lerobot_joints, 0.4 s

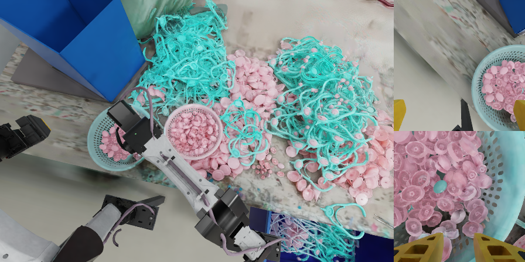R joints 58 130 122 -60 -1 6, 275 227 126, 18 34 -92, 80 -59 -6, 25. L joints 58 76 98 -85 6 10, 160 450 310, 33 32 -89, 72 -69 1, 94. Camera 151 3 752, 27 6 -96, 22 -98 0
{"right_j1.pos": 58.3, "right_j2.pos": 130.3, "right_j3.pos": 122.4, "right_j4.pos": -59.8, "right_j5.pos": -0.7, "right_j6.pos": 5.8, "right_grip.pos": 26, "left_j1.pos": 57.7, "left_j2.pos": 76.2, "left_j3.pos": 98.0, "left_j4.pos": -85.0, "left_j5.pos": 6.4, "left_j6.pos": 10.3, "left_grip.pos": 100}

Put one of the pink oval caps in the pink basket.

{"right_j1.pos": 52.5, "right_j2.pos": 115.6, "right_j3.pos": 103.9, "right_j4.pos": -56.6, "right_j5.pos": -2.5, "right_j6.pos": 0.5, "right_grip.pos": 26, "left_j1.pos": 57.7, "left_j2.pos": 76.2, "left_j3.pos": 98.0, "left_j4.pos": -85.0, "left_j5.pos": 6.4, "left_j6.pos": 10.3, "left_grip.pos": 100}
